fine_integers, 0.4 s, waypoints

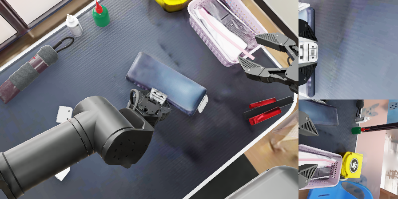R 297 -301 179, 78 21 -59, 28 -96 3, 61. L 342 -68 30, 22 -44 -87, 90 44 0, 44. Camera 203 43 960, 16 -10 -98, -55 -83 0
29665,-30086,17926,-26802,-4050,-13672,6088,34198,-6825,3023,14102,22723,-3712,4439

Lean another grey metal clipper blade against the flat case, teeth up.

29658,-30086,17919,-26801,-4052,-13671,6162,34028,-6820,2687,14138,22782,-3740,5491
